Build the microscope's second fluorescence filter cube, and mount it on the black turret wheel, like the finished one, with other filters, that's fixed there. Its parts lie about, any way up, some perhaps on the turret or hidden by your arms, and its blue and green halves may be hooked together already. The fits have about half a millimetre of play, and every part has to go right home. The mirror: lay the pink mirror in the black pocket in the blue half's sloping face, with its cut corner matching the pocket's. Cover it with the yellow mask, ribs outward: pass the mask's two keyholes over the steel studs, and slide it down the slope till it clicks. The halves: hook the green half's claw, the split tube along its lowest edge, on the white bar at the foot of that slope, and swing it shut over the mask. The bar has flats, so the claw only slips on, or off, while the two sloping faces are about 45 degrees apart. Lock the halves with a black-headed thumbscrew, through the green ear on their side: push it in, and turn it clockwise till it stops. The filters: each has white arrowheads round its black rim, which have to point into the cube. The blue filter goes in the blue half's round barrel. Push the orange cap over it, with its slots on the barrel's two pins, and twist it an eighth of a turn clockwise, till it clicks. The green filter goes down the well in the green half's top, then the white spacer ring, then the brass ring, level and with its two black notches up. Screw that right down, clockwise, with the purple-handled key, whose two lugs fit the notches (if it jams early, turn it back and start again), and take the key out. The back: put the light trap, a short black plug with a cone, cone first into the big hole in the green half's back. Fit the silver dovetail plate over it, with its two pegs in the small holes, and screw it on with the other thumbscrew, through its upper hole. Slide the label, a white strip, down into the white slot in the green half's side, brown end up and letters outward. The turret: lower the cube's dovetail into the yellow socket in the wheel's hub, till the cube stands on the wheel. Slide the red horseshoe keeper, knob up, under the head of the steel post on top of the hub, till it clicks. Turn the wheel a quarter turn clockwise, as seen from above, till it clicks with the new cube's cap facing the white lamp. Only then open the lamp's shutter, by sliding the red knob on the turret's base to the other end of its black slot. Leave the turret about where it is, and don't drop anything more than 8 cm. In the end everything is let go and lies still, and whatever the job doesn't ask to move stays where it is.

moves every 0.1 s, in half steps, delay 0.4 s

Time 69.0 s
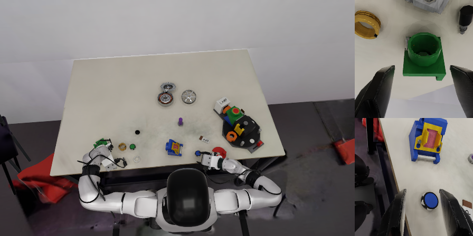C560 R525746340422548540523463590039e588702289 L411743346473587541417500445060e427689285

L496498500
L498500500
L500500498
hold
hold
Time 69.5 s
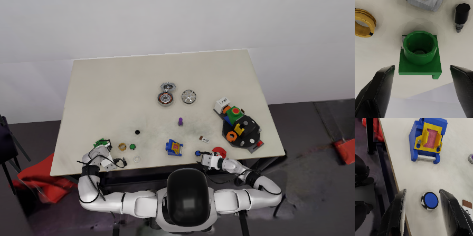C560 R525746340422548540523463590039e588702289 L410742346471587541417499444060e427688285

hold
hold
L502512506
L503524512
L499540518
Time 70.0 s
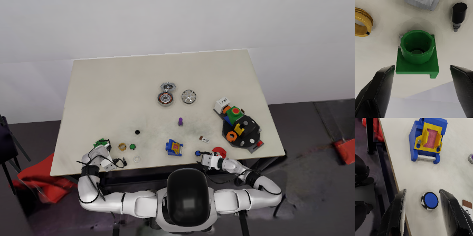C560 R525746340422548540523463590039e588702289 L409742346470587540418498443060e427689285

L489542517
L485540515
L488526507
L492524504
L494520506
L496522508
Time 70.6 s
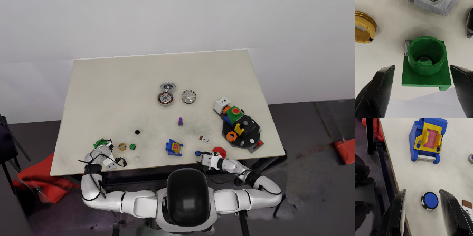C560 R525746340422548540523463590039e588702289 L410748350472586542417500444060e427693288

L494520506
L496516504
L496516506
L498516506
L498516506
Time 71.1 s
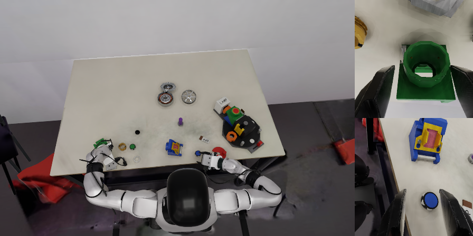C560 R525746340422548540523463590039e588702289 L408752351471586541418500443060e428696291

L500510502
L500506500
L502504500500502502473
L502504500500502502473
L502504500500500502484
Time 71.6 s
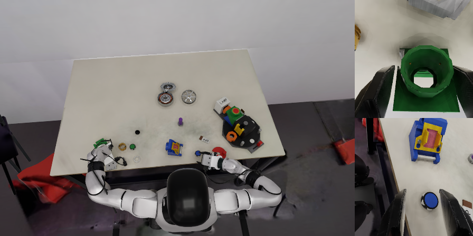C560 R525746340422548540523463590039e588702289 L407755352471586541418499443060e429698293

L502504498498500500487
L502504500498500500486
L502504498498500500486
L504504500
L504502500
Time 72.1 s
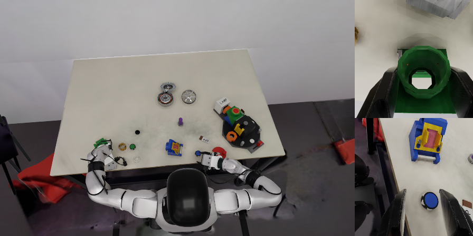C560 R525746340422548540522463590039e588702289 L407755352470586541418499443047e429698293

L502504498
L502504498
L502502498
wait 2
L500496498
L500492498
L502484498
L500474500
L510454507506500492490
L517434515513500485490
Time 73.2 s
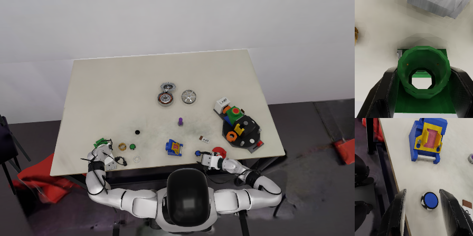C560 R525746340422548540522463590039e588702289 L407755352470586541418498443047e429698293

L540410532519498473490
L564398544520498465490
L581394550518498459490
L583396549516496457490
L586402547512494457490
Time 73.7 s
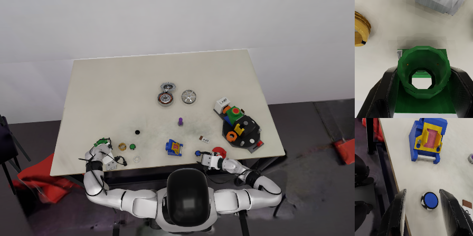C560 R525746340422548540522463590039e588702289 L409749352475588541418503443047e428695292

L592406547510496456490
L594408547508494454490
L594410545506492454490
L598416539505490452490
L602416538505490452490
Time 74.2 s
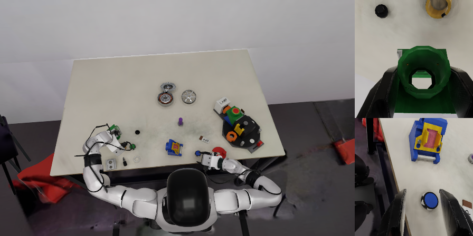C560 R525746340422548540522463590039e588702289 L429728363502587549425533443047e430691298

L597428529502492456490
L591432525502494460490
L577442518500494466490
L579446514500494466490
L582450508498492466490
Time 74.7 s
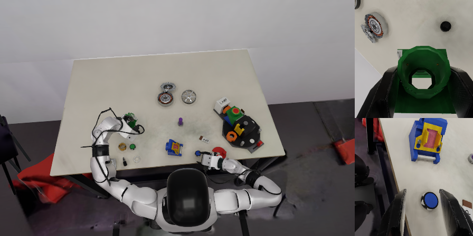C560 R525746340422548540522463590039e588702289 L450713372525582550442555439047e434690306

L580452506498494468490
L582456500496494470490
L586464497494494470490e509488511
L585468493492494471490e509488511
L585478489487494473490
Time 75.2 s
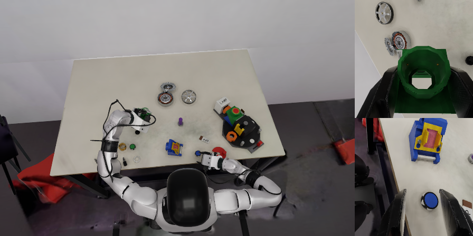C560 R525746340422548540522463590039e588702289 L467707374541578548459563433047e437691310

L585488485483496475490
L585490481483496477490
L581498478479496485490
L575506476477496489490
L569510476476496493490
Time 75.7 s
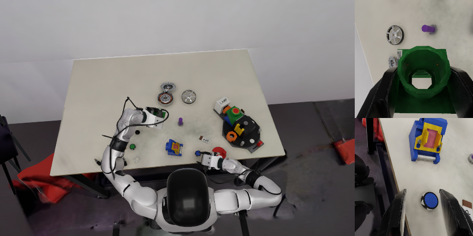C560 R525746340422548540522463590039e588702289 L484705372553574541474560424047e441691314

L560522473474496499490
L556530469474496507490
L543526474478496507490e527484517
L537532474477496513490e529482518
L536542472475494517490
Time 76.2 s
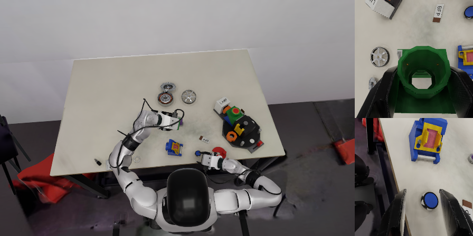C560 R525746340422548540522463590039e588702289 L501710366557577527480545413047e447692319

L527534479481494515490
L523536479481492519490
L523538481481490521490
L519528485485492517490
L513526491489490515490
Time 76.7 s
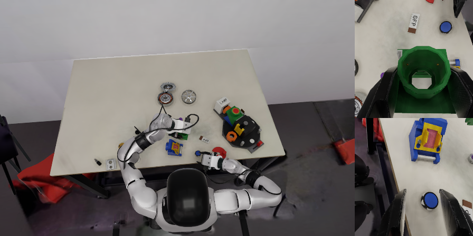C560 R525746340422548540522463590039e588702289 L510721359548587510478523405047e455691323

L510524495491490516490
L514524495491492516490e536484508
L510518501495492514490e530482506
L506508500498494508490
L508506500498496506490
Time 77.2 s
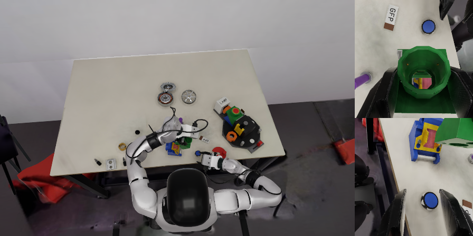C560 R525746340422548540522463590039e588702289 L514731353536593498480506402047e462691326

L506502504500496504490
L508502506500496504490
L506502506
L506504504502496502490
L506504504500496502490
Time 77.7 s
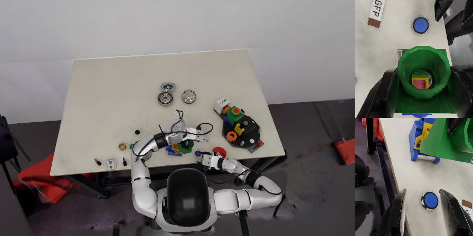C560 R525746340422548540522463590039e588702289 L515736352528596494483499401047e468691327

L504500504
L504494506
L502490508
L502490508
L504488506
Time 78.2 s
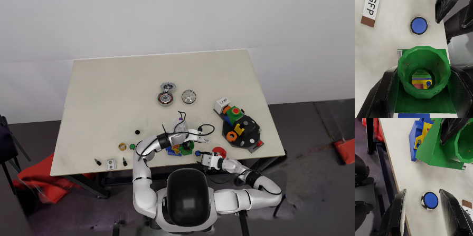C560 R525746340422548540522463590039e588702289 L516739351525596492485496401047e470692327

L504488506
L504490506
L502492506
L502494504
L500496504
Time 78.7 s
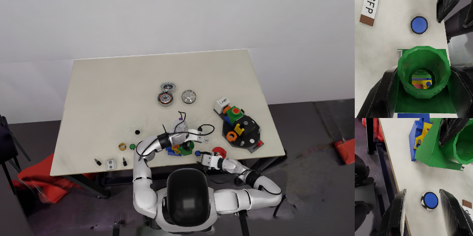C560 R525746340422548540522463590039e588702289 L516739351525596492486496401047e470692327

hold
hold
hold
hold
L494502502
